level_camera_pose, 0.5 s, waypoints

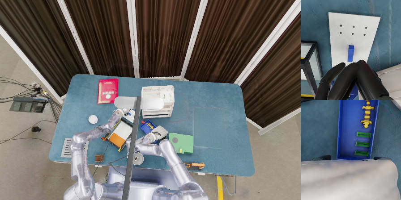R 61 1258 357, -20 98 6, 67 9 74, 89, tips -19 79 134, -31 151 144, -31 74 86, -43 74 67, -58 71 57. L -149 1278 545, 30 94 -15, 47 0 88, 20, tips 18 97 114, 44 111 140, 34 77 77, 47 83 63, 62 81 51. Camera 1320, 1 89 45, 100 -1 0
R515814339480598506567509574089t500500500i500500500m500500500r500500500l500500500 L463819386530594485547500588020t500500500i500500500m500500500r500500500l500500500

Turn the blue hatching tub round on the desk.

R515824340481598508573509567094i500499500 L463819386530594484547500588025t500500499i500499500
